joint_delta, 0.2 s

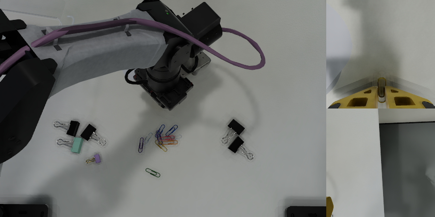R joints -13 77 97 -83 -6 -12, 277 -359 314, 46 -1 -89, 1 -100 1, 94. L joints -51 123 85 -53 0 -5, 247 8 12, -1 1 -100, -72 -70 0, 7. Camera -3 -3 695, 31 2 -95, 1 -100 -1

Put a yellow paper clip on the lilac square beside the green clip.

R500500500500500500501 L501488523461497496496
